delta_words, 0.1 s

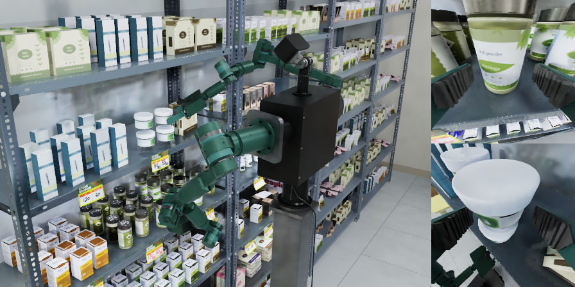R -191 543 1803, -85 53 -8, -10 0 100, 80. L -208 997 1753, -72 25 65, 67 -1 74, 80. Camera 1041, 0 34 94, 100 0 0

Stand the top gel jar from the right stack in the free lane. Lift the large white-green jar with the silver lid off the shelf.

R left 12 down 1 near 1 tipaway 0 L left 10 up 1 away 9 tipaway 0
